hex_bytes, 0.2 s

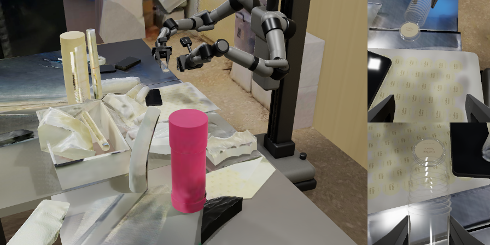R -99 881 2119, 15 59 -80, -98 0 -18, 31. L 2 814 1945, -37 61 71, 89 -1 47, 60. Base. Camera 972, 0 50 87, 100 0 0

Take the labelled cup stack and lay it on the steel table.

6F586D7526A58058E9FFF7EC8098067F77E77F8520800800800
